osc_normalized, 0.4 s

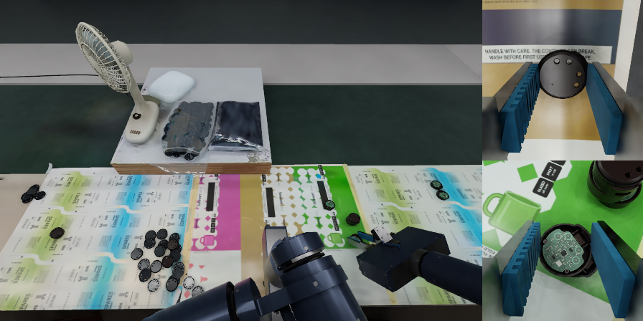R 457 -216 28, 52 24 -82, 42 -91 0, 29. L 356 23 31, 0 0 -100, -100 1 0, 28. Camera 291 95 610, 59 -1 -81, -1 -100 1

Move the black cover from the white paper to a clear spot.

[0.000, 0.000, 0.000, 0.000, 0.000, 0.000, 0.47, -0.001, -0.010, -0.083, 0.000, 0.000, 0.000, 0.48]
